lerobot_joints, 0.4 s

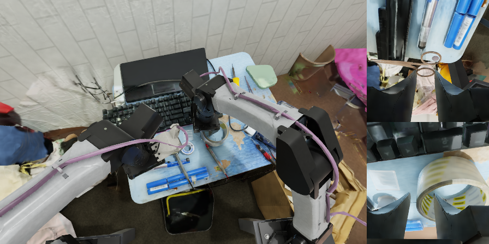R joints 33 127 98 -57 3 33, 336 -79 29, 9 -1 -100, 0 -100 1, 35. L joints -39 92 69 -59 4 29, 219 135 106, 6 -15 -99, -93 -36 0, 27. Camera 94 15 697, 40 -3 -92, -8 -100 0
{"right_j1.pos": 32.9, "right_j2.pos": 126.6, "right_j3.pos": 97.9, "right_j4.pos": -57.4, "right_j5.pos": 3.1, "right_j6.pos": 32.9, "right_grip.pos": 40, "left_j1.pos": -39.5, "left_j2.pos": 92.0, "left_j3.pos": 69.0, "left_j4.pos": -59.3, "left_j5.pos": 4.5, "left_j6.pos": 28.8, "left_grip.pos": 31}

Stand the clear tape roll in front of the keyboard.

{"right_j1.pos": 32.9, "right_j2.pos": 125.0, "right_j3.pos": 104.8, "right_j4.pos": -65.8, "right_j5.pos": 3.1, "right_j6.pos": 32.9, "right_grip.pos": 42, "left_j1.pos": -39.5, "left_j2.pos": 92.0, "left_j3.pos": 69.0, "left_j4.pos": -59.3, "left_j5.pos": 4.5, "left_j6.pos": 28.8, "left_grip.pos": 0}
